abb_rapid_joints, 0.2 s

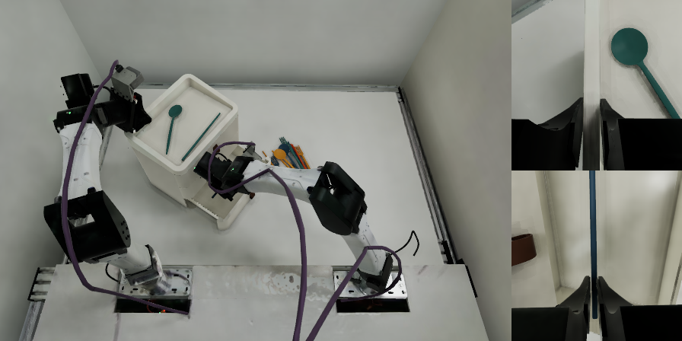R joints 64 124 97 -41 27 97, 272 128 77, 55 7 -84, -52 -76 -40, 5. L joints 19 85 79 -40 43 34, 392 333 267, 71 -48 -51, -55 -83 2, 16. Camera -182 37 964, 50 -1 -87, 0 -100 2
T_ROB_R: MoveAbsJ [63.5,124.0,97.2,-41.2,27.0,97.1], vmax, fine, tool0;
T_ROB_R: g_MoveTo 4.6;
T_ROB_L: MoveAbsJ [19.3,85.1,79.5,-39.6,43.4,34.2], vmax, fine, tool0;
T_ROB_L: g_MoveTo 16.0;

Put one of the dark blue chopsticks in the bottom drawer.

T_ROB_R: MoveAbsJ [63.7,128.4,99.2,-42.9,28.1,97.6], vmax, fine, tool0;
T_ROB_R: g_MoveTo 0.0;
T_ROB_L: g_MoveTo 0.0;
